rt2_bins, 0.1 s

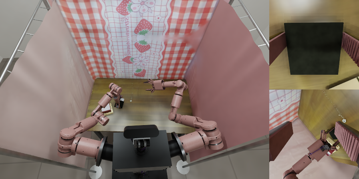R 542 -92 209, 36 72 -59, -65 -26 -71, 64. L 470 153 2, -3 -13 -99, -96 27 0, 78. Camera -191 27 1330, 53 -1 -85, -5 -100 -1

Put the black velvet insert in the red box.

0 128 128 128 128 128 128 51 128 128 128 128 127 128 43
